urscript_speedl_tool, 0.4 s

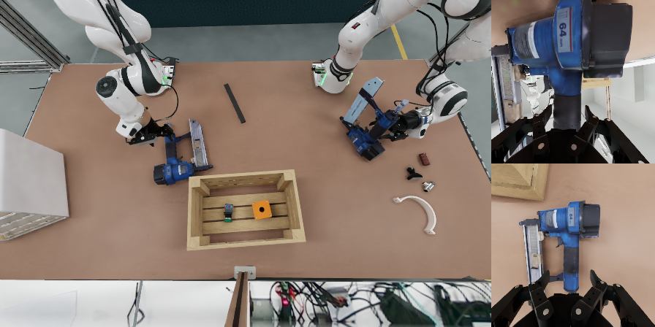R -403 817 403, 8 99 -6, -96 6 -26, 88. L 567 770 430, -96 6 -27, 27 -10 -96, 74. Camera 937, -2 94 34, 100 2 0

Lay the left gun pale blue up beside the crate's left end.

speedl(in_tool([0.000, 0.000, 0.000, 0.00, 0.00, 0.00]), a=5) # right
rq_move(8) # right
speedl(in_tool([-0.003, -0.001, -0.002, 0.30, 0.14, 0.01]), a=5) # left
rq_move(14) # left
